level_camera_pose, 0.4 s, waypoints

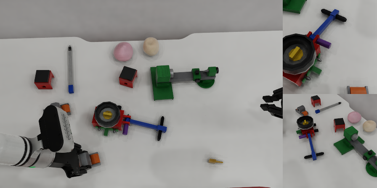R 297 606 278, -61 75 27, 41 0 91, 17. L -150 737 174, 44 89 12, 30 -2 -95, 34. Camera 796, 0 90 45, 100 0 0
R574651319439575527541500591017 L463684294544589512530498405034

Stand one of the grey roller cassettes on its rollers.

R574651320439575527541500591016 L460683295537590524555500417000
